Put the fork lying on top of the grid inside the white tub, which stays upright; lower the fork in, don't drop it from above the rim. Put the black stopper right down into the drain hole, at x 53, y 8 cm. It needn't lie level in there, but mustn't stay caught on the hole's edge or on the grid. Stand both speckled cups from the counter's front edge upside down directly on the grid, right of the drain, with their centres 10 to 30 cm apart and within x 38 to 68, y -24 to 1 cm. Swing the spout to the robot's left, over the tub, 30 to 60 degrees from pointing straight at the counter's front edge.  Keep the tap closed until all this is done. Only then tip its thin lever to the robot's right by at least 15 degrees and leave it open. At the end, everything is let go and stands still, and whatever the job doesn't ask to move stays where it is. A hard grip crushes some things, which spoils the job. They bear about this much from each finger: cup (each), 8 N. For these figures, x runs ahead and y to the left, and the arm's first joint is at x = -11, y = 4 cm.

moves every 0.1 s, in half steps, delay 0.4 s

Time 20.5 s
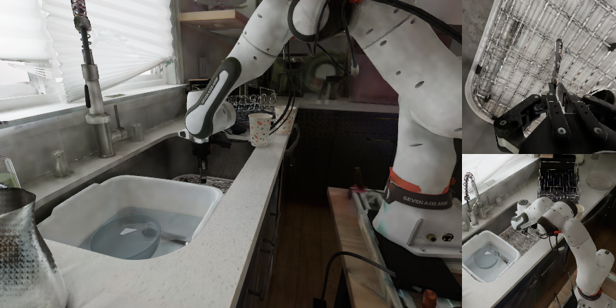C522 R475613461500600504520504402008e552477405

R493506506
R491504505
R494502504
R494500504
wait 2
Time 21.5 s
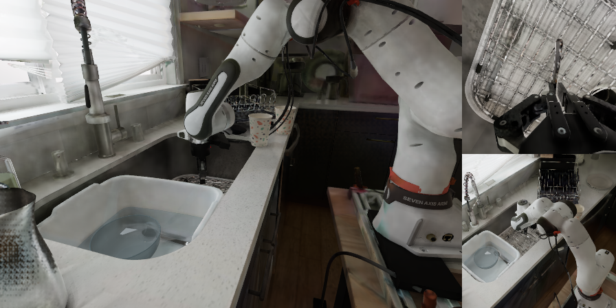C522 R474613462499600505520505402008e552477405

R482422448491482500493
R475384423487472501493
R477356404485466500493
R483344396485460500493
R493344394487458501493
R500358384489456500493
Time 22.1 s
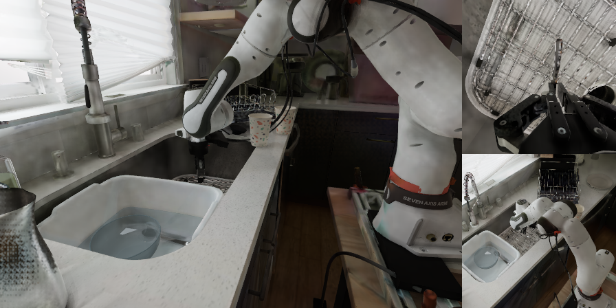C522 R470608458498600504524504403008e554475404

R508372376492454499493
R516402378495456498493
R519426384497460497493
R522444392497462497493
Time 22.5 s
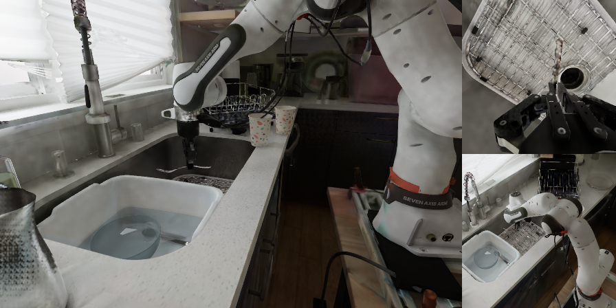C522 R464586445497600498541499409008e560466400

R525464419497470497493
R525470419499470497493
R524472417499470497493
R524470403501466498493
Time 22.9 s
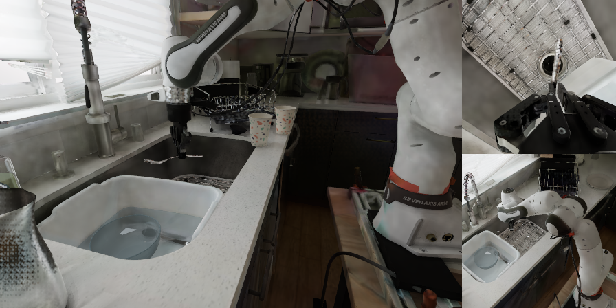C522 R462573428497600497556499417008e566459395

R524472417501472498493
R526476413501470498493
R527480411501468498493
R526484404503466499493
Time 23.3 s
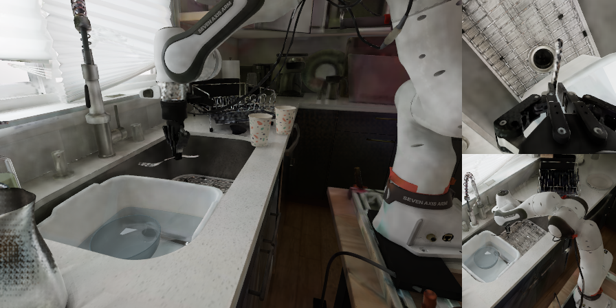C522 R461570416498600497567500425008e569457392

R525486421503470499493
R522494418503468499493
R520500417504466500493
R517506409504464502493
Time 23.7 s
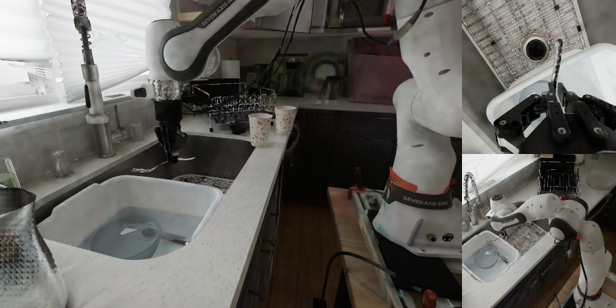C522 R461568405498600499574500433008e570455389

R517504424504470502493
R515520428504468502493
R513534431505464502493
R511548428505460502493
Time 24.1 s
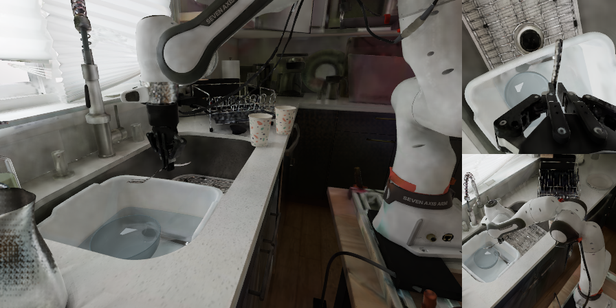C522 R461569393499600501582502443008e571455386

R509542441504468502493
R508558453502470501493
R508570467502468501493
R509586471503466499493
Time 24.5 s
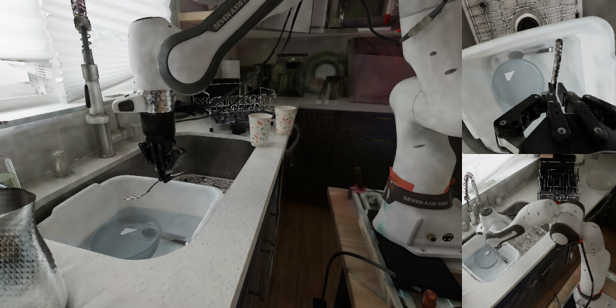C522 R461573382497600504589504455008e570455383

R508572477503472499493
R509576480503474499493
R508578482502474501493
R509586484502474501493
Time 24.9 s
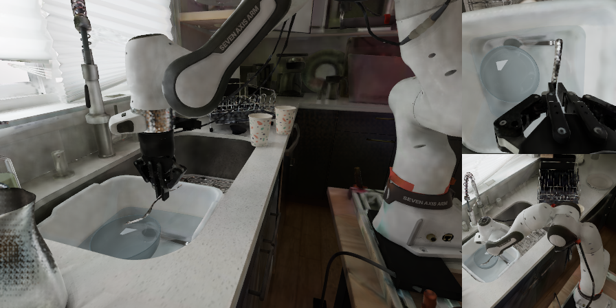C522 R462582376496600505594505467008e567458382

R510568487501478498493
R509572484501478498493
R507574484500478500493
R505556485500482500493
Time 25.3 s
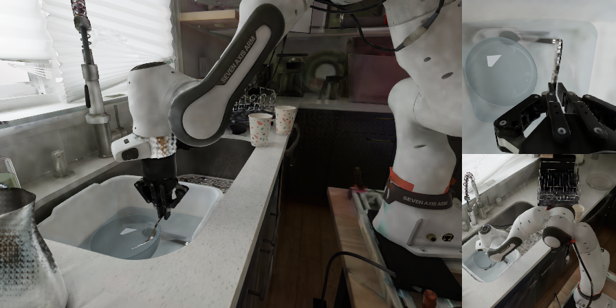C522 R462594374496600507597506476008e561462381

R505566480498482499493
R503566479498482499493
R499554482498484499493
R497552481500484500493
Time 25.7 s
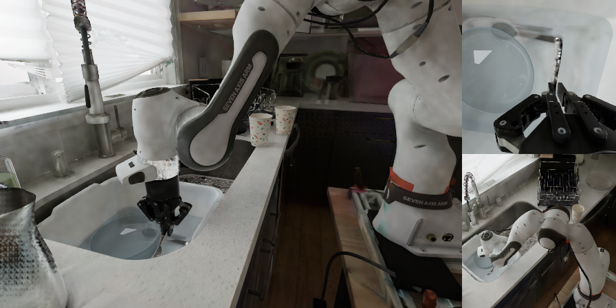C522 R463605373496600507598505483008e556467381

R497546481500486500493
R497542481500486500493
R498538484500488500493
R497528488500488500493
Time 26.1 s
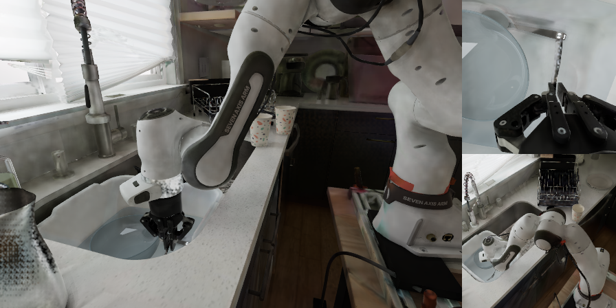C522 R464615371496600506599505488008e552472381

R496522489500490500493
R497518492499490502493
R498518490499490502493
R500518491500490500493
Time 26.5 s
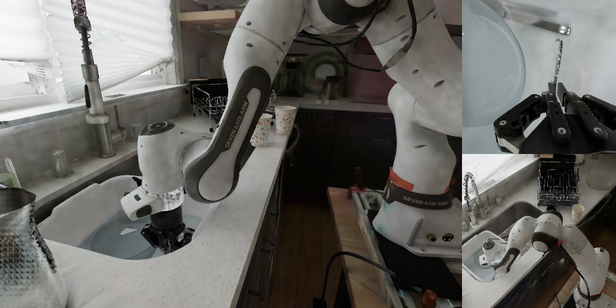C522 R464621370496600506599505491008e550475380

R500520491500490500493
R500516491500490500493
R499510493500490500531
R498504495500492500531
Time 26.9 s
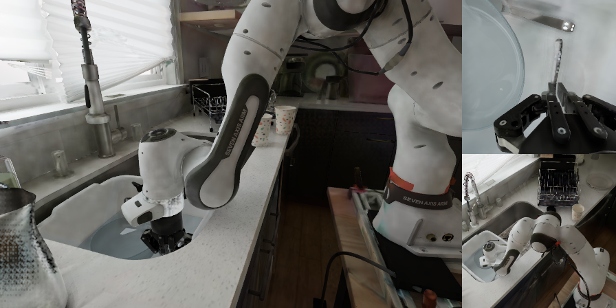C522 R464623369495600506600505492008e548477380

R498500495500492500529
R498498495500492500520
R500500496500492500512
R500500496
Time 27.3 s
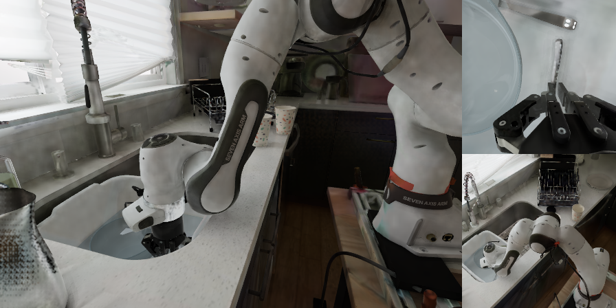C522 R464626369495600505600505493018e547478380

hold
hold
hold
hold
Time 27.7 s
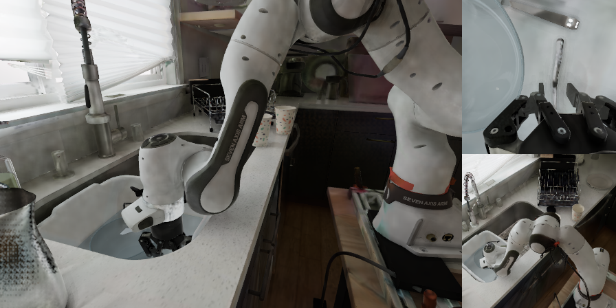C522 R464625368495600505600505496039e547478380

hold
hold
hold
hold
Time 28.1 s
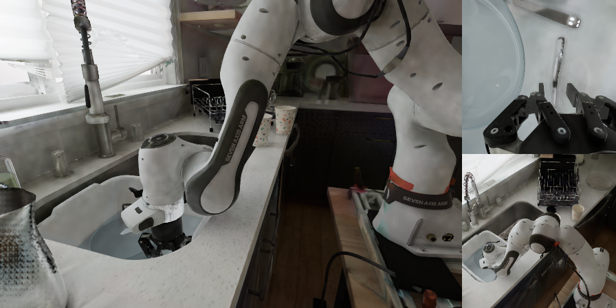C522 R464625368495600505600505497039e547478379

hold
hold
hold
hold
R500464504497504497500
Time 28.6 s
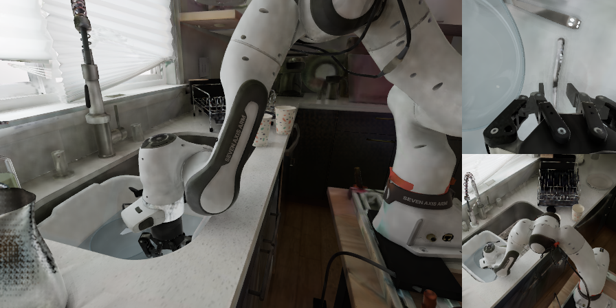C522 R464625368495600505600505496039e547478379

R500426511493508492500
R504380520488510488500
R514342528485512484500
R528322541486514483500
R532364532491510485500
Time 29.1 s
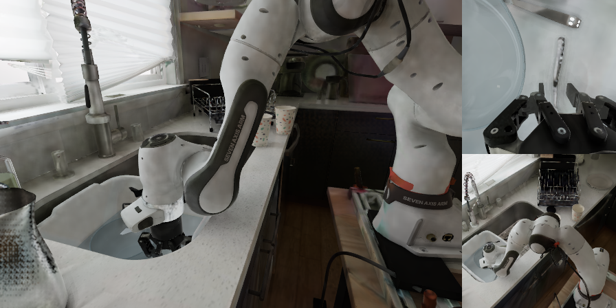C522 R463624368495600504600505495039e549476380

R542370534492510483500
R556374536495512482540
R565364547496516479540
R572352559501518478540
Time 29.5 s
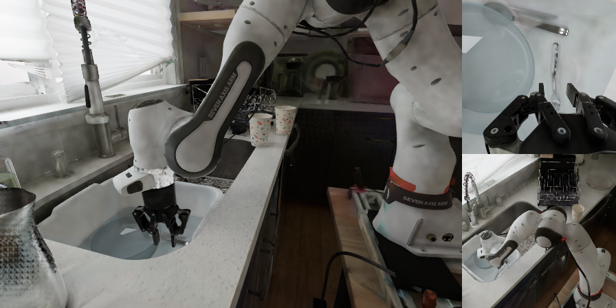C522 R462601373502600497599498487039e556467385

R578344566507518479535
R584348571514518478527
R590354573521522477519
R595362582529524476511
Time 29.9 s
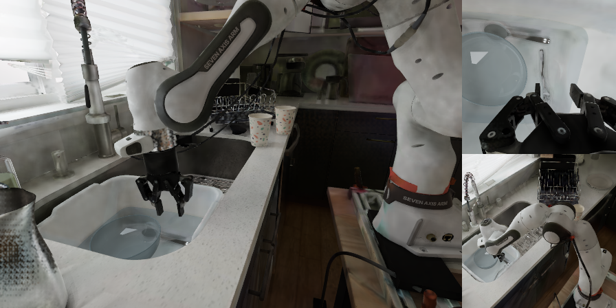C522 R467586379510599495598489481057e564460387

R597370592537526475500
R598378599546526475500
R596384603551526475500
R593396601555526476500
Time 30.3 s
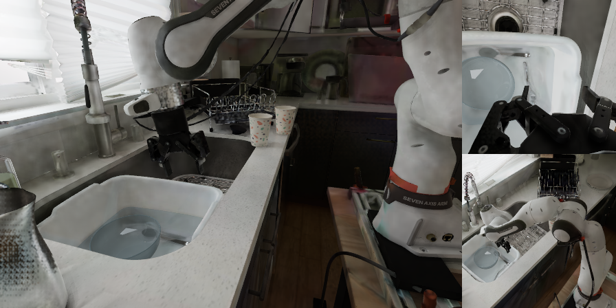C522 R479563389522598501594479471084e575452387

R587404599556526477500
R578418594556526477500
R569428590555524476500
R549446571543520482500
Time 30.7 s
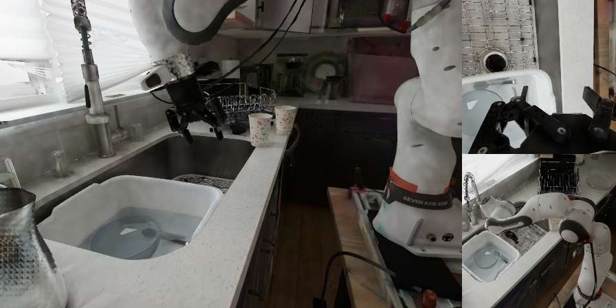C522 R492547402535592518587475458084e581449386

R543452570546520481500
R542454578549520478500
R540458586555522474500
R537462589557524471500
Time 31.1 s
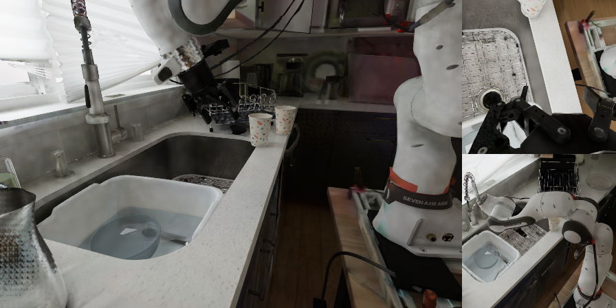C522 R501539412546583531581475447084e583448386

R530472590557524471500
R525478590558522469500
R519488590556522468500
R515496588556522468500
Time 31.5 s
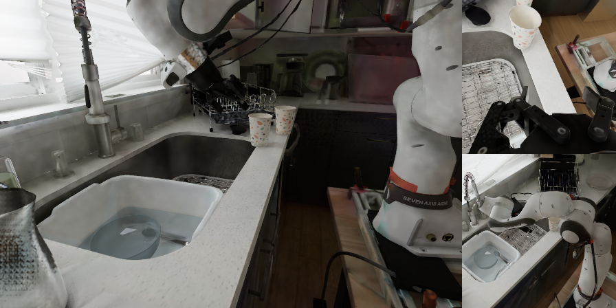C522 R509534424560567544572478434084e578451386

R509506587555522466500
R506516588555520466500
R500528583553518465500
R497540580553518465500
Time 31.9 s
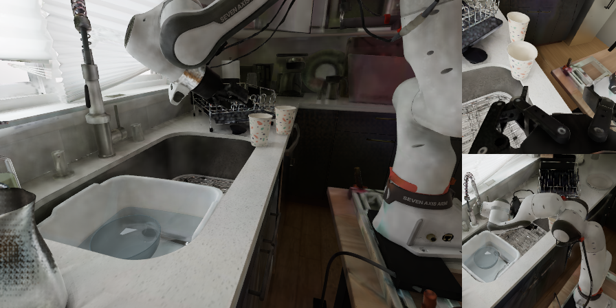C522 R513535434572548550564481425084e569456387

R493528560543514473500
R491534555540512474500
R492538551539510476500
R492540551537510475500
